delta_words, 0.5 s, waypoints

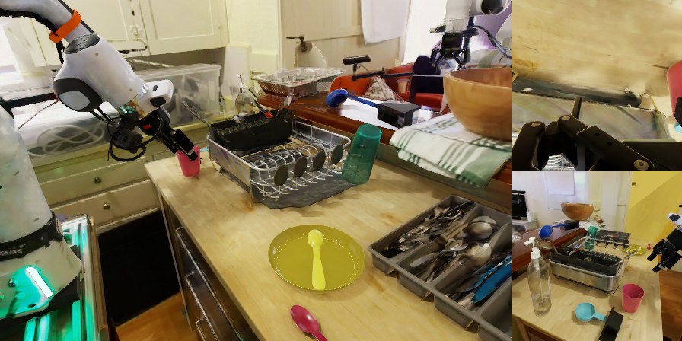R -208 301 746, 37 86 36, -71 0 71, 88. Camera 427, -3 43 90, 100 6 0

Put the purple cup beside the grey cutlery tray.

R left 55 down 16 away 120 cw 2 tipright 1
